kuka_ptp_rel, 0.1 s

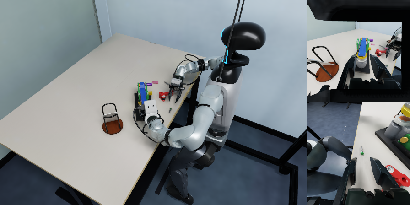R joints -38 -52 47 -6 25 11 57, 215 -12 41, -15 81 -57, 98 18 1, 32. L joints 5 91 -30 -15 -69 -35 -21, 262 176 145, 72 -67 -17, -69 -73 0, 35. Camera -94 711 843, 35 -59 -73, -86 -52 1

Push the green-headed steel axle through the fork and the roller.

R: PTP_REL {A1 -0.34, A2 1.34, A3 0.76, A4 1.41, A5 -0.77, A6 -0.64, A7 0.16}
R: GRIP(30.8)
L: GRIP(36.6)
